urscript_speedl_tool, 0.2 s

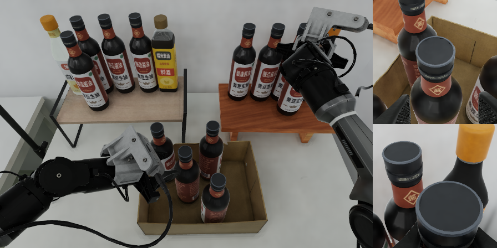R 290 363 495, 44 43 78, 87 -2 -48, 28. L -61 459 243, 72 57 40, 51 -3 -86, 51. Camera 708, -3 79 61, 100 4 0

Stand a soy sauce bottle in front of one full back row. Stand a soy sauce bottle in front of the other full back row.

speedl(in_tool([-0.084, -0.023, 0.051, -0.01, -0.02, -0.16]), a=5) # right
rq_move(218) # right
speedl(in_tool([0.000, 0.000, 0.000, 0.00, 0.00, 0.00]), a=5) # left
rq_move(115) # left
